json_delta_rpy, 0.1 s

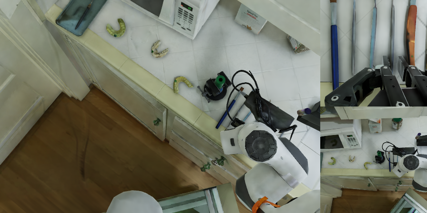R 225 -414 22, 22 -25 -94, -76 -65 -1, 19. Camera 109 -94 1107, 23 -5 -97, -23 -97 0

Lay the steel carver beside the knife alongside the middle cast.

{"arm": {"grip": 0.21}}
